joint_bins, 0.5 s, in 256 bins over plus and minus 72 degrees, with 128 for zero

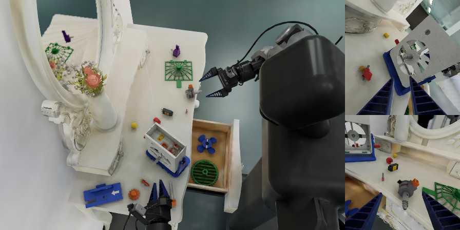R joints 13 -61 40 -57 -27 -72 -79, 241 -423 61, 87 47 -15, 49 -85 20, 79. L joints -50 50 -88 -63 20 -55 10, 377 52 91, 23 -96 -14, -64 -26 73, 31. Camera 280 334 1124, 7 -49 -87, -99 -14 0

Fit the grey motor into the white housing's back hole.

128 128 131 132 125 130 143 196 128 128 128 128 128 128 128 78
